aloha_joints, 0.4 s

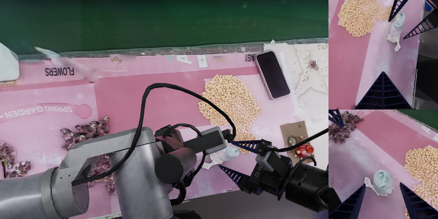R joints 30 -42 17 -133 -53 39 -133, 203 -124 59, 45 62 -64, 81 -59 0, 70. L joints -25 47 -51 -143 36 74 83, 207 14 113, 17 -53 -83, -95 -31 0, 0. Camera 151 199 722, 25 -23 -94, -6 -97 22
[-0.430, 0.827, -0.896, -2.491, 0.632, 1.291, 1.445, 0.00, 0.527, -0.730, 0.299, -2.324, -0.917, 0.686, -2.322, 0.68]

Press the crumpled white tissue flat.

[-0.430, 0.827, -0.896, -2.491, 0.633, 1.291, 1.445, 0.00, 0.681, -0.885, 0.181, -2.434, -1.064, 0.611, -2.359, 0.70]
